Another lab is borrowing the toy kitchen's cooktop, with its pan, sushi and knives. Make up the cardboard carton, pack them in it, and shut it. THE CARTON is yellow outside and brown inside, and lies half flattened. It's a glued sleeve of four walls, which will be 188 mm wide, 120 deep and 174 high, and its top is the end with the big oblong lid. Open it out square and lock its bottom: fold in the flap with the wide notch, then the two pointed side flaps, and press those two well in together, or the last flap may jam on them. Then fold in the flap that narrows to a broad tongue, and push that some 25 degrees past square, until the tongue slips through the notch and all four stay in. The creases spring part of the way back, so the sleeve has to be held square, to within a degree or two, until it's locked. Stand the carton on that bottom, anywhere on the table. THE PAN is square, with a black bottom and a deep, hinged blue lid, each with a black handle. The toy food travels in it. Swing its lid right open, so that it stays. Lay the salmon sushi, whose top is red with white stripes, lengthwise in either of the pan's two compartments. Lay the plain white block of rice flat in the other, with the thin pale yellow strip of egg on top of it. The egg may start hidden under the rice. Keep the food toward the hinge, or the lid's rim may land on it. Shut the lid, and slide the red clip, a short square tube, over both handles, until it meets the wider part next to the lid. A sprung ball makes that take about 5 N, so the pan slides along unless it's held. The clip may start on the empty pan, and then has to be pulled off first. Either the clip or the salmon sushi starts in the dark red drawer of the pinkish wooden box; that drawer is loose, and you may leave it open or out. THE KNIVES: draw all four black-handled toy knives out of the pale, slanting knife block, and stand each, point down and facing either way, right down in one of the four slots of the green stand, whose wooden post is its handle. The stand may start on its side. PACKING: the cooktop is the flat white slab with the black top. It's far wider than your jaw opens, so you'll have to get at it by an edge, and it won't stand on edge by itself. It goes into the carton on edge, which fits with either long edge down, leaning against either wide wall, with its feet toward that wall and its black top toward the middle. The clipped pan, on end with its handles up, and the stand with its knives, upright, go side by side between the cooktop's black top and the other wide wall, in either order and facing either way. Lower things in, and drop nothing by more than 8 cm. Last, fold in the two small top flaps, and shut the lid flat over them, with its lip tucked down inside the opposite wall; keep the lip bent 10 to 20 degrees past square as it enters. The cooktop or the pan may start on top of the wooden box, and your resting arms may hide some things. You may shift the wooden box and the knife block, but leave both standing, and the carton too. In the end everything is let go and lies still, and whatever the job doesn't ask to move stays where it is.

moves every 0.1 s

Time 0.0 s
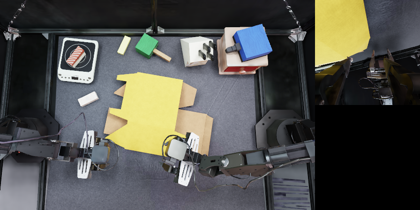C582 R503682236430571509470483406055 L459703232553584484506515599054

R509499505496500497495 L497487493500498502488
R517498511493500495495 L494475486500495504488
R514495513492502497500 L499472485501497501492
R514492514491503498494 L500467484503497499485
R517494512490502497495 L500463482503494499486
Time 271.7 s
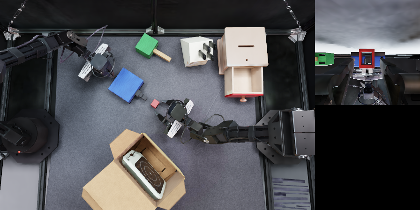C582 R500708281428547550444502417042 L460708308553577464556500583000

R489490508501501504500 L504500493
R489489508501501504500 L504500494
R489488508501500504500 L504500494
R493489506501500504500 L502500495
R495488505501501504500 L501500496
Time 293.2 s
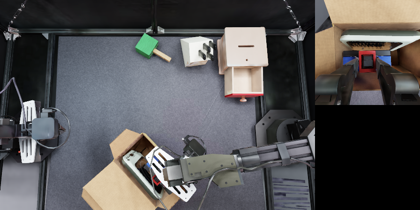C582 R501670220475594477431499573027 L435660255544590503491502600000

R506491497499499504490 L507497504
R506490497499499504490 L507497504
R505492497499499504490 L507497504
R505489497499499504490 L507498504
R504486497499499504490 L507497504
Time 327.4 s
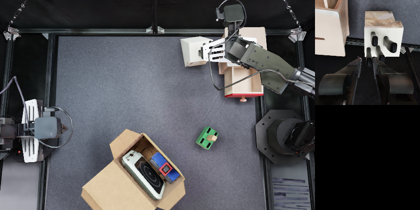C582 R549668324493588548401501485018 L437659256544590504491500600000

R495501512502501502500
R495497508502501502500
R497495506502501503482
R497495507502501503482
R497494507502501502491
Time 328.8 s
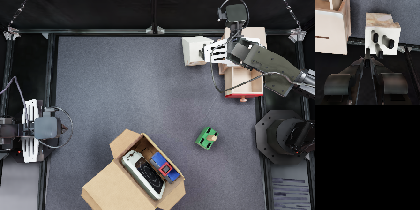C582 R550662320495588547401502486010 L437659255544590504491500600000

R498447482503500504491
R500446474499503506491
R500447467496506507491
R500457464493508508491
R499466462492509508491
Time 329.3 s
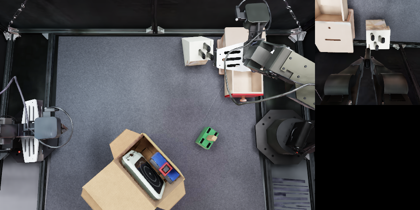C582 R552646306495591540400497493010 L437659255544590504491500600000

R500474463491509508491
R500483462492509508491
R498491461492510507491
R498497458491510506491
R498499472494506504491
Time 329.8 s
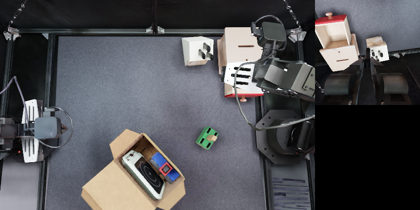C582 R554642289492596528401490508010 L437659255544590504491500600000

R499504474494506503491
R498508469493508503491
R498511462491510503491
R497507473494506502491
R498508474493507501491
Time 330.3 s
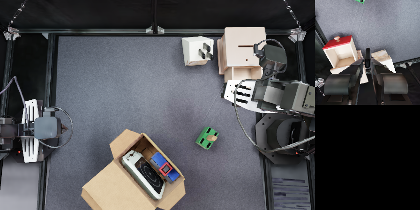C582 R554646276493598518403489521010 L437659255544590504491500600000

R497511470492510502491
R498513465491510502491
R497515462491511502491
R497515461490512501491
R496513467491511501491
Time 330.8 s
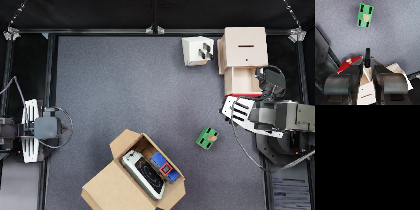C582 R555653261495600505408493539010 L437659255544590504491500600000

R495514472491511501491
R495515477492512501491
R495514480492511501492
R496509486494507501491
R496510493497504501492
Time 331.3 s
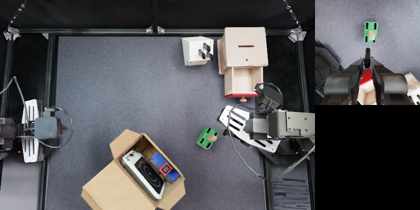C582 R554659253495600495415498552010 L437659255544590504491500600000

R496510497
R495510498
R495508498
R496509497
R496509498
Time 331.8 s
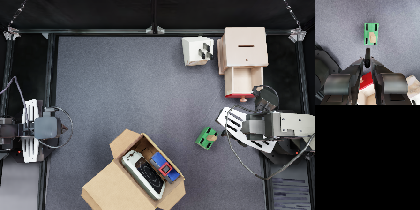C582 R554663252495600495415498553010 L437659255544590504491500600000

R496510498499501500492
R496507499
R496504500
R496502499
R497501500
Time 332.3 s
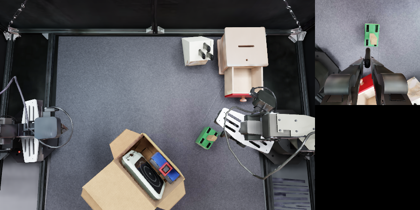C582 R554666252495600494415499553010 L437659255544590504491500600000

R496500500
R497500501
R496500500
R496500500
R496500500
R496500500
R496500500
R497500500
R496500500
R496500501
R496500501
R497500501
R496500500
R496500500
R496500500
R496500500
R496501500
R496500501
R496499500
R496499500
R496499500
R496500500
R494501498
R495504495
R494503496
R494504493
R494504493
R494504494
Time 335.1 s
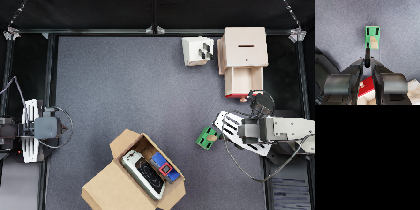C582 R553667250495600494415499553010 L437659255544590504491500600000

R494505496
R496507498
R496505499
R496506498
R496507499
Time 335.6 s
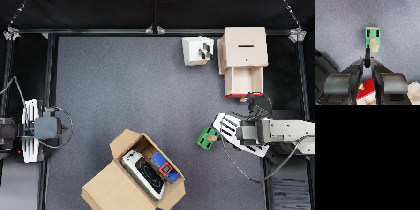C582 R553669249495600494415499553010 L437659255544590504491500600000

R497506499
R497508499
R496508500
R496507500
R496507500
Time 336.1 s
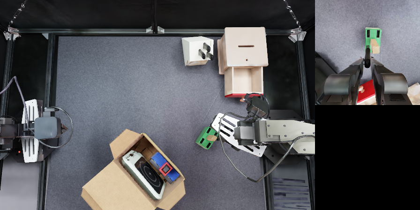C582 R553672249495600494416499554010 L437659255544590504491500600000

R497507501
R497507501
R497507501
R497507501
R497506502
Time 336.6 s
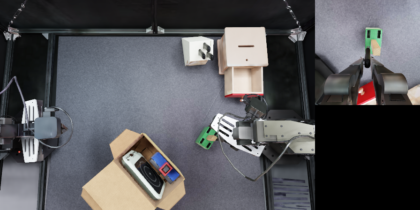C582 R553675249495600494416499554010 L437659255544590504491500600000

R497504501
R496502502
R497501501
R497501501
R496500501
R497500501
R497501501
R496499501
R496501501
R496500501
R496499500
R496500501
R496500501
R496500501
R496500501
R496499501
R496500501
R495499501
R496500501
R496500501
R496500501
R496500500
R495499501
R496500501
R496500501
R497506503499501500492
R498512506499501499492
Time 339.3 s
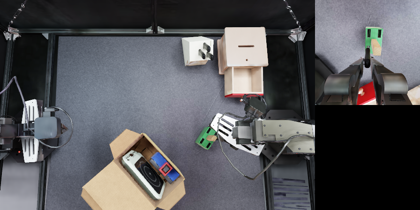C582 R553677250495600494415499553010 L437659255544590504491500600000

R498515506
R497516505499501498492
R497516504
R497517505498501499492
R497511504499501500514
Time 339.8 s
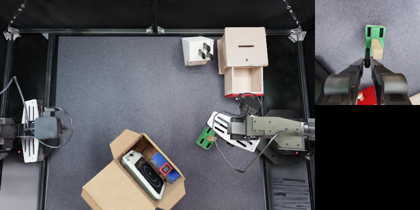C582 R554684251498600492415502553010 L437659255544590504491500600000

R496504503499502500510
R497501501500501500507
R497501501
R497501501
R496499501
R497485502
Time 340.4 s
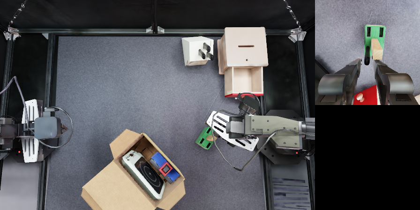C582 R554684251499600492416503554019 L437659255544590504491500600000

R497471503
R495455508502498502500
R492448513504495502500
R491458526508491502500
R489471537512488502500
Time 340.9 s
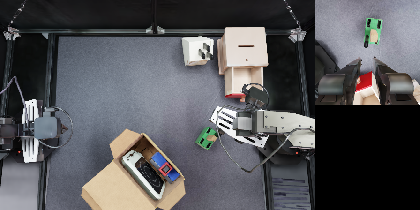C582 R554669256501600497411502545019 L437659255544590504491500600000

R490483533510491502500
R489486534509493502500
R489488538510492501500
R488487544511492501500
R490490532508495501500
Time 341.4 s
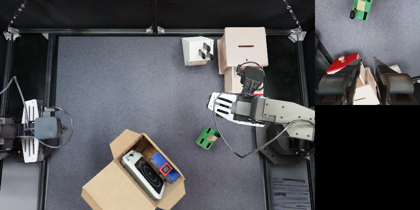C582 R552665271501599512405497532019 L437659255544590504491500600000

R489488533508495502500
R489488537509493501500
R487486544511492502500
R490489534508495502500
R489488534508495501500
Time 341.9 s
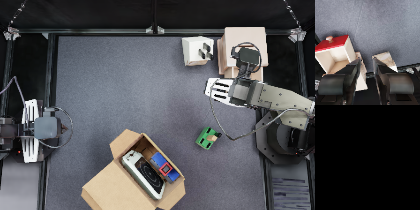C582 R550663284500597522402496521019 L437659255544590504491500600000

R488487538509493501500
R488486545511492501500
R490488534508495502500
R490487534509494501500
R489487539510492500500
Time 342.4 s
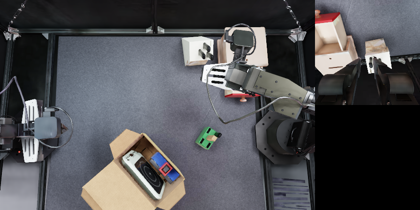C582 R548660298499594533400496508019 L437659255544590504491500600000

R488485546512491500500
R489490546512490500500
R489493541512490500500
R490495535510491500500
R492494524508494501500
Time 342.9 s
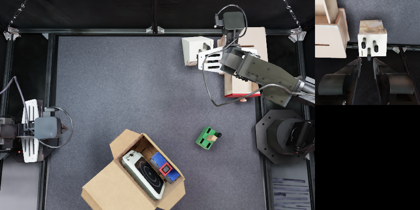C582 R545659313497589545400500493019 L437659255544590504491500600000

R494498518505497501500
R494501515503499502500
R496504514
R497505513
R498504512
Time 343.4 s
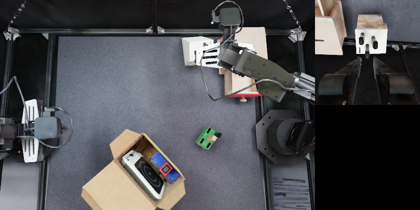C582 R544661317496588547400500491019 L437659255544590504491500600000

R498505510
R498504510
R498505509
R498502508
R498500507
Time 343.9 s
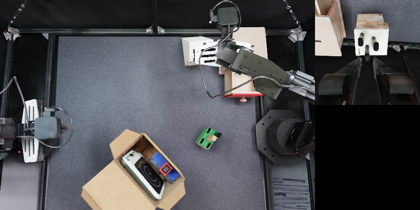C582 R543664319496588547400500491019 L437659255544590504491500600000

R497498505
R499497505
R499497505
R498496505
R498496505
R498497505
R498497504
R498496505
R498497505
R498497505
R498496504
R498496505
R498496506
R499497505
R498496505
R499496505
R498496506
R498496505
R499496505
R499496505
R498497505
R498496505
R498496505
R498496505
R498500508502500501507
R498503511503500501507
R498505514503500501500
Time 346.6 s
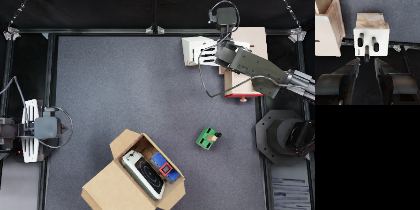C582 R543665320496588548400500490025 L437659255544590504491500600000

R499507514
R498507513
R498508513
R498504510
R498500508
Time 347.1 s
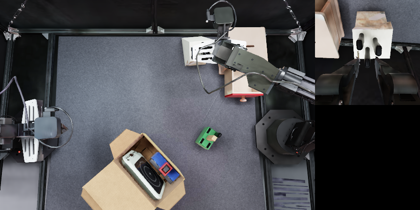C582 R543669323496587548400501490025 L437659255544590504491500600000

R498497506502500502475
R497496506502500502476
R498496506502500501488
R499497505501500501491
R500497506501500501491
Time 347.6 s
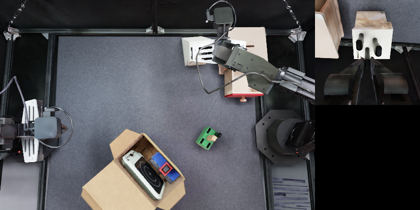C582 R543670323496587548401501490010 L437659255544590504491500600000

R499496506502501502491
R498496505
R499496506
R500486499
R499476494
R499467489
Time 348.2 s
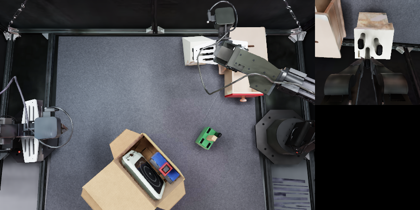C582 R544668322497588548401502490010 L437659255544590504491500600000

R497460487502500503492
R497453484502500503491
R498450480502500503491
R498446474500502505491
R498444469498505507491
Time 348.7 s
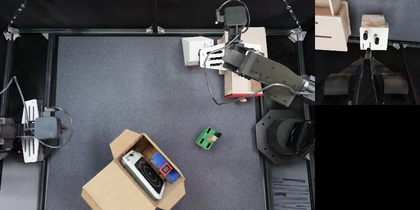C582 R546652312498588547400502492010 L437659255544590504491500600000

R499453465495508508491
R499462464493509509491
R499470466493509508491
R499480465492510508491
R498490461491510507491
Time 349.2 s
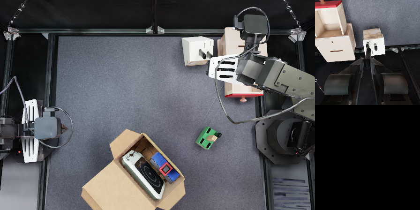C582 R548643296498594535400496506010 L437659255544590504491500600000

R497496464492509506491
R496501463491510505491
R498507463490511504491
R498510464490510503491
R498512464490510503491
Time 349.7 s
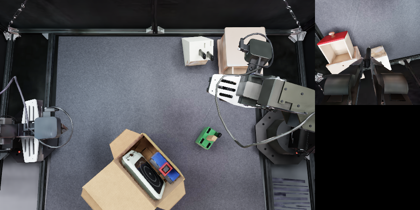C582 R548646280498598521403493523010 L437659256544590504491500600000

R497513463489511503491
R497512465490510503491
R497514466490511503491
R496516464489512502491
R496513470490510502491
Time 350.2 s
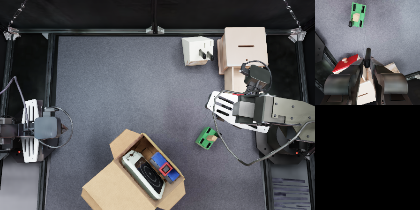C582 R548654264499600505409497540010 L437659256544590504491500600000

R496513475490510502491
R496515480491511502491
R496515482492511501491
R496507488495507502491
R496507494497503502491
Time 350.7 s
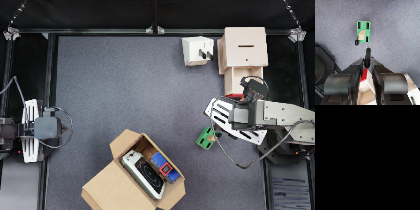C582 R548660257499600494415502552010 L437659256544590504491500600000

R496508497
R497509499
R497508499
R497507499500502501491
R496507500
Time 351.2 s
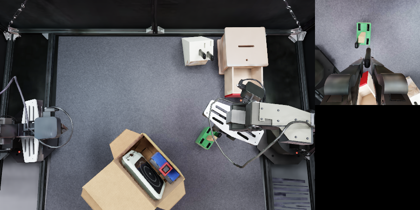C582 R548664256499600493415503553010 L437659256544590504491500600000

R496507499
R496506499
R497503499
R496501499
R496500500
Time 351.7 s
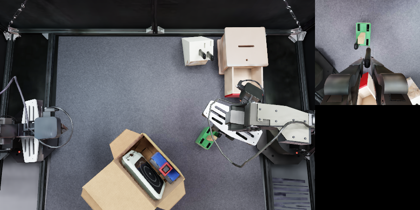C582 R548666256498600493415502553010 L437659255544590504491500600000

R496500499
R497501499
R496500499
R496499499
R496499499
R496499499
R496499499
R496499499
R495499499
R496499500
R496499500
R496500499
R496499499
R496499500
R496499499
R496499499
R497500499
R496499500
R496499499
R496499499
R496499499
R496498500
R496500497
R495501494
R495503493
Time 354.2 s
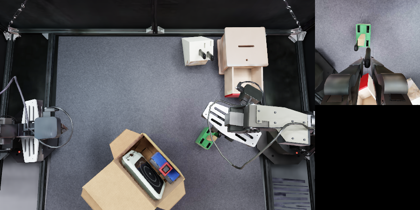C582 R547666255498600493416502554010 L437659255544590504491500600000

R496504494
R496504493
R496505493
R496505496
R497507498
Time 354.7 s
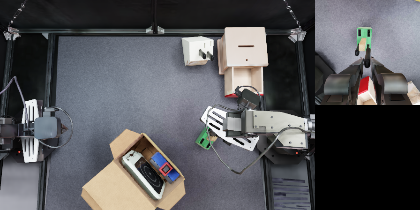C582 R546668253498600493415502553010 L437659255544590504491500600000

R498507500
R497508500
R498508500
R498508500
R498508501
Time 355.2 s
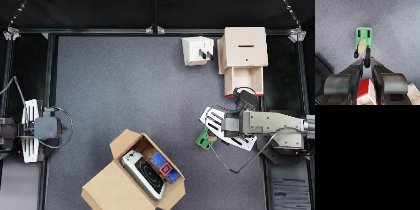C582 R546672253498600493416502554010 L437659255544590504491500600000

R497508501
R498507501
R498507502
R499507502
R498507503
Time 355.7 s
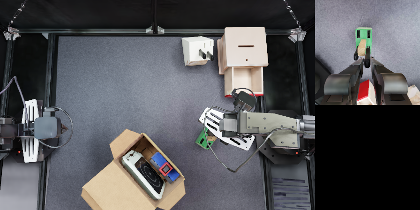C582 R546675253498600493416502554010 L437659255544590504491500600000

R499504502
R498503501
R498501501
R498500501
R498500501
R498500501
R498501501
R497500501
hold
R498500501
R498500501
R498500501
R498500501
R498500501
R498500501
R497500501
R497500501
R498500501
R498500501
R498500501
R498500501
R497500501
R498501501
R498500501
R498500501
R499505504
R499512506499501500491
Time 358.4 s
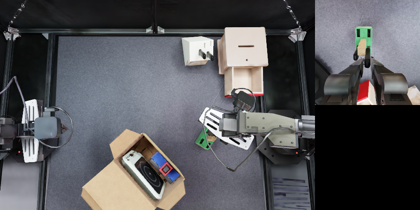C582 R547677253498600493415502553010 L437659255544590504491500600000

R500515506
R499516506
R500517506
R500517506
R498511504499500501514
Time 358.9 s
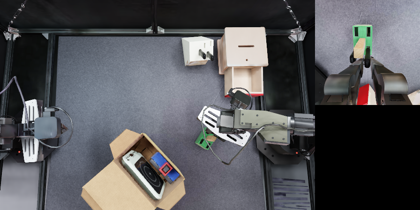C582 R547683255498600492416503554010 L437659255544590504491500600000

R498505503499501501510
R498501502499501501507
R498500502
R498500503
R499501502
R499486503
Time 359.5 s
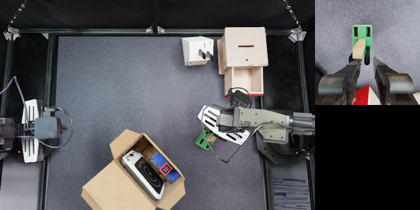C582 R548684255499600491416504554019 L437659255544590504491500600000

R498469505
R497456508504498501500
R495450512507495502500
R496464521512491502500
R497478527516488501500
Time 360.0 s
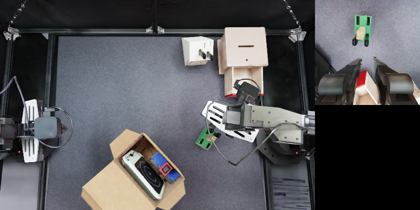C582 R549671260501600500412501548019 L437659255544590504491500600000

R496486536519487501500
R497488541520486500500
R495489530513491502500
R495488532513492502500
R496488538515491501500
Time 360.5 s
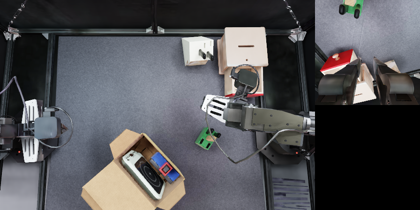C582 R549668274501597523405494531019 L437659255544590504491500600000

R496489534513493501500
R497489536514492500500
R497489540515491499500
R498491535513493499500
R499491536514492498500
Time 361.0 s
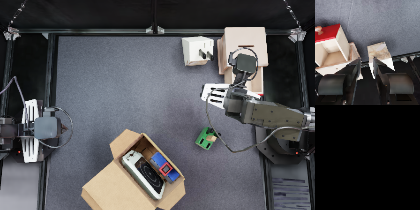C582 R548665288499591541402491517019 L437659255544590504491500600000

R499491540516491497500
R499492533513493498500
R499492535514492497500
R498492538516490496500
R498494530513492497500
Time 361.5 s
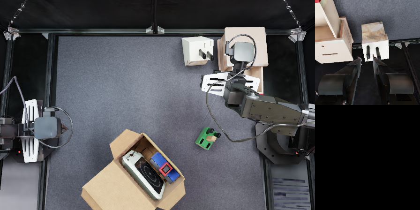C582 R548662302496581559400494503019 L437659255544590504491500600000

R498496528513491496500
R498500527514490495500
R498500523512492496500
R498504518507496498500
R498507515504498499500
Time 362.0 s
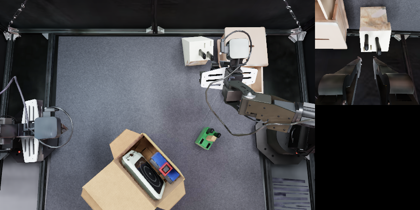C582 R547663310494572569400499492019 L437659255544590504491500600000

R499509513
R499507511
R499506509
R499504509
R500505509
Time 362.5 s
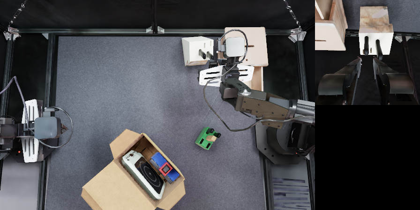C582 R547667313494571570400500491019 L437659255544590504491500600000

R500505510
R499503508
R500501506
R499500504
R500500504
R499499504
R499498504
R499498504
R499497504
R500498504
R500498504
R499498504
R500498504
R500498504
R500497504
R499497504
R499498504
R500498504
R500498504
R499497504
R499498504
R499498504
R500498504
R500498504
R499497505
R499498504
R500498504
R499500507502500501507
